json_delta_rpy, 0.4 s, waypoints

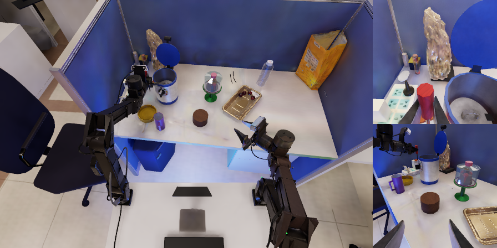R 260 -210 192, 70 70 -13, 70 -71 1, 55. L 558 234 203, 97 -5 -22, -5 -100 0, 17. Camera -172 12 916, 52 1 -85, 1 -100 -1

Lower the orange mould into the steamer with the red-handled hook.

{"right": {"position": {"x": -0.3, "y": -0.5, "z": 0.6}, "rotation": {"roll": 0.1, "pitch": 0.1, "yaw": 0.2}}, "left": {"position": {"x": 1.9, "y": 0.5, "z": -37.6}, "rotation": {"roll": -0.2, "pitch": -0.7, "yaw": -0.4}, "grip": 0.38}}
